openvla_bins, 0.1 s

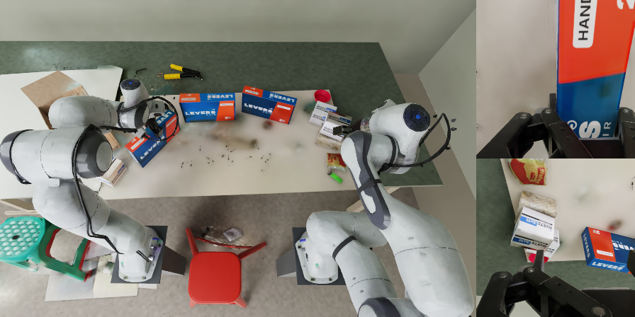R 408 -96 924, -3 0 100, -100 0 -3, 88. L -408 -126 1199, -6 43 90, -80 -56 21, 50. Camera 1146, 2 -46 -89

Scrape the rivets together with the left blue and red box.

128 128 128 128 128 128 255 134 133 127 131 118 119 27
